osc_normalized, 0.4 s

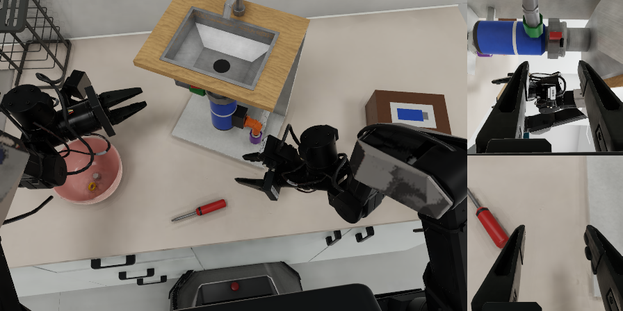R 330 -43 79, 38 83 -42, 90 -43 -3, 48. L 452 150 193, 31 -95 -3, 2 -2 100, 37. Camera 54 20 763, 41 -6 -91, -14 -99 0

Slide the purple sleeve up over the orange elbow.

[0.295, -0.352, -0.046, -0.113, 0.028, -0.595, 0.08, 0.000, 0.000, 0.000, 0.000, 0.000, 0.000, 0.29]
